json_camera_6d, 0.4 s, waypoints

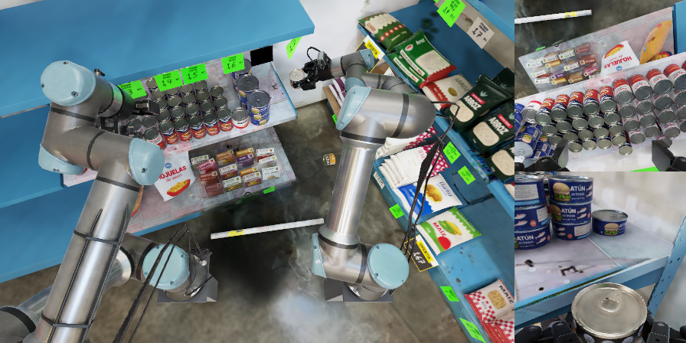R 168 -401 1321, -81 8 58, 19 -90 39, 66. L -324 -158 824, 0 -2 100, -100 3 0, 88. Camera 1589, -2 -45 -89
{"right": {"position": [0.168, -0.401, 1.321], "rotation": [-0.551, -0.428, -0.716, 0.192, -0.900, 0.390], "gripper": 0.066}, "left": {"position": [-0.324, -0.158, 0.824], "rotation": [0.031, 0.999, 0.023, -1.000, 0.031, 0.002], "gripper": 0.088}}

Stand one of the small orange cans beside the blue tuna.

{"right": {"position": [0.025, -0.468, 1.229], "rotation": [-0.375, -0.505, -0.777, 0.257, -0.862, 0.437], "gripper": 0.026}, "left": {"position": [-0.324, -0.158, 0.824], "rotation": [0.031, 0.999, 0.023, -1.000, 0.031, 0.002], "gripper": 0.088}}
